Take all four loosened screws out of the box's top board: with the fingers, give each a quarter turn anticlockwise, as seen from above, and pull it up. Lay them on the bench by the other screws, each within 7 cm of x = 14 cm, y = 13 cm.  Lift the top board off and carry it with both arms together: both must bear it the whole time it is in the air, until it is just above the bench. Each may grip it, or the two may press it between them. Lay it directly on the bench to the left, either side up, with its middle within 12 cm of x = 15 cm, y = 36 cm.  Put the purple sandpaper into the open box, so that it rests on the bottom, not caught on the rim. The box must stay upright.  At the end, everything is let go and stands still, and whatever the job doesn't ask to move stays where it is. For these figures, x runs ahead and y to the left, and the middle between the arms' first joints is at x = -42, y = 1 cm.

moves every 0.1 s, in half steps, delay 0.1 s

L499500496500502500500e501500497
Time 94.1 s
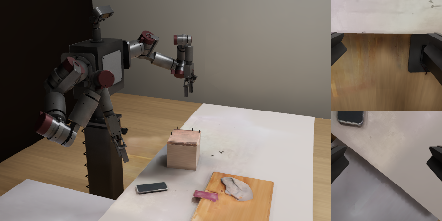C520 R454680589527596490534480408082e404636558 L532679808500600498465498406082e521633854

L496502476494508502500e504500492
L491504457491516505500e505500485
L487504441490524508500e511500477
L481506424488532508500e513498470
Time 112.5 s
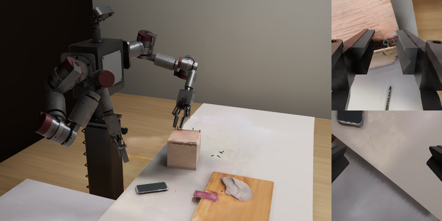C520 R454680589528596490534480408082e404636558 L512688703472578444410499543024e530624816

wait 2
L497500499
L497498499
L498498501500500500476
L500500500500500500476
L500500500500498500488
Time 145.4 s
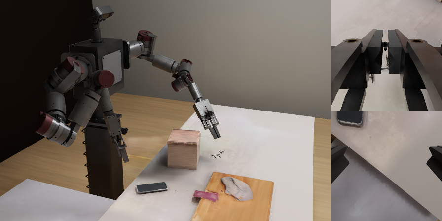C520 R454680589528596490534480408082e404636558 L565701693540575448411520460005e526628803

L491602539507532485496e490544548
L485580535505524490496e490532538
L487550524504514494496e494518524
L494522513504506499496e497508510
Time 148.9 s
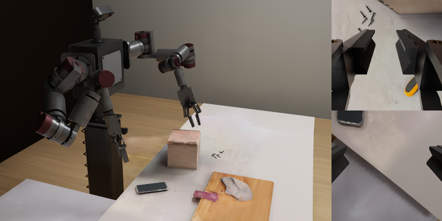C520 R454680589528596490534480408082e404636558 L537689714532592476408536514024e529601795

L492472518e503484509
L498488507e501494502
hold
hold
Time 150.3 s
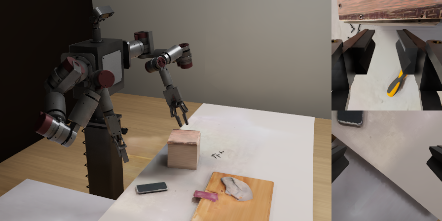C520 R454680589528596490534480408082e404636558 L521688708536591478409539516024e522599782

hold
R503500503e503502501
R512498510504496499500e506504504
R526496520508490499500e510510509
R539494531512486498500e517514513
R550492539516484496500e524518519
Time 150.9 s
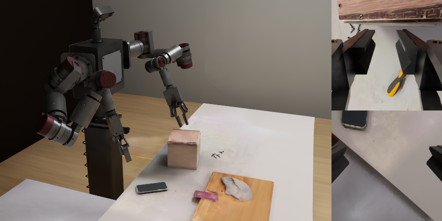C520 R457680591528596494539483409082e406637559 L521688708536591478409539516024e522599782

R559490545518482496500e530522523
R568490552521478494500e534524528
R573490557523474492500e535526532
R574492559523474492500e541524536
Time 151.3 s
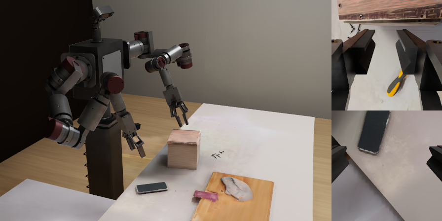C520 R470678601531594512553494416082e412642564 L521688708536591478409539516024e522599782

R575492560523474492500e544524540
R576494564523472492500e548522545
R575500567521470493500e547520549
R570506566520470491500e546520552
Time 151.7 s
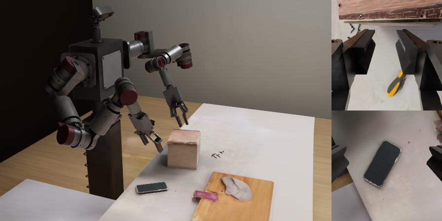C520 R486677613531589533570502429082e420647573 L521688708536591478409539516024e522599782

R565512570520470491500e540520554
R560518572518470491500e540516554
R552522573516470492500e538512554
R542526576514472493500e535512556
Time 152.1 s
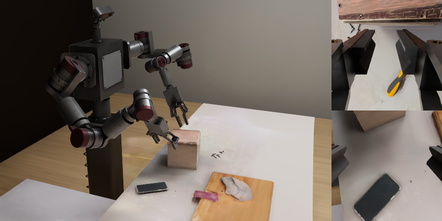C520 R500680627527581552586504448082e429650583 L521688708536591478409539516024e522599782

R535528575514472493500e530510553
R526530573513474493500e526508550
R517530572511476494500e523506547
R512528568509478495500e519504542
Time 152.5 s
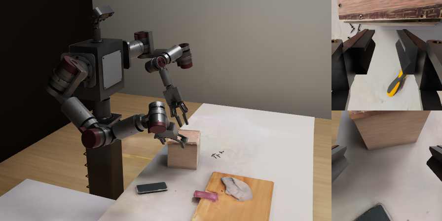C520 R506687642520574564595503468082e435652594 L521688708536591478409539516024e522599782

R506526559507482495500e517502536
R502522548505484496500e513502529
R499514534504488499500e509500520
R499506522504494499500e507500513
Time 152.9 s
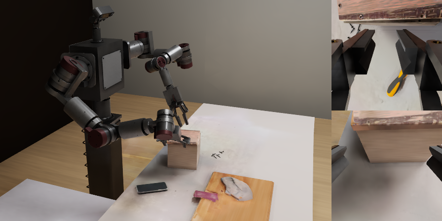C520 R508692653513571569598501481082e438653601 L521688708536591478409539516024e522599782

R501502508e502500506
hold
hold
hold
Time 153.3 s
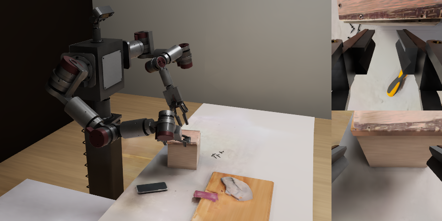C520 R508692654513570570598500483082e439653602 L521688708536591478409539516024e522599782

hold
R501502504500500500487 L499502498500502500492
R503504508500500500487 L499506498500502500492
R501504508500500500491 L499508498500500500495
R500504506 L499506496
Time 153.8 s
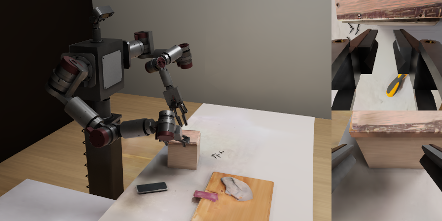C520 R509692655513570571598500482070e439653602 L521689708535591478409539516017e522599782

R501504504500500500486 L499506496500500500492
R501504504500500500486 L499506498500500500492
R501504504500500500491 L499506498500502500495
R499502504 L499506498
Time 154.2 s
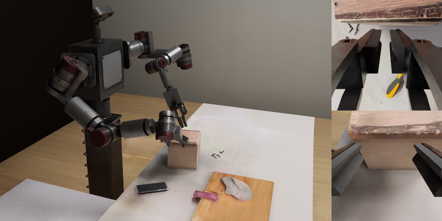C520 R509693656513570571598500482057e439653603 L521690708536591478409539516009e521600782

R499502504 L499504498
R501504504 L499504498
hold
R501500504498502501487 L499504498500500500492
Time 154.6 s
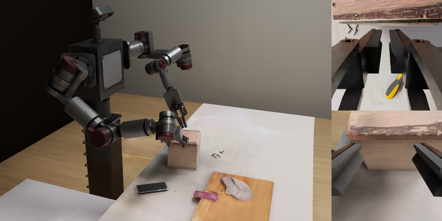C520 R509693657513570571598500482057e439653604 L521691708535591478409539516008e521601782

R501502504500502500487 L499504498500500500492
R499504504500500500492 L499504498
R499504504 L499504498
R501502504 L499504498
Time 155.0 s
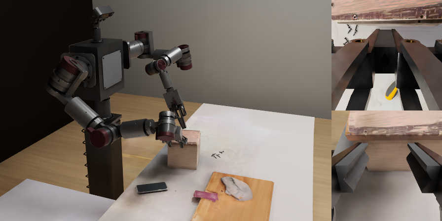C520 R509694658513570570598500482044e439654604 L521691708536591478409539516000e521601782

R501502504 L499506498
L499504498
hold
hold
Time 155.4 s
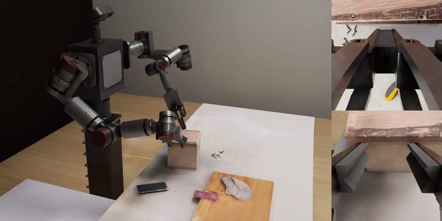C520 R509694658513570570598500482044e439654605 L521692708535591478409539516000e521601782

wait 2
R501500502 L499500496
L495500493
R501500504 L495500493
R500502506 L497500492
R500500506 L497500492
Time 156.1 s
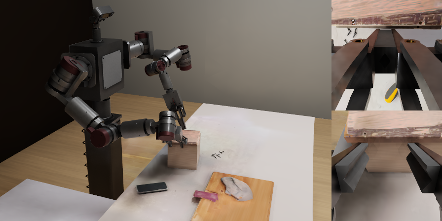C520 R509694659513570570598500482044e439654605 L521692706536591478409539515000e520602781

R500500506 L499500490
R502500506 L499500492
L498500494
R501500504 L498500494
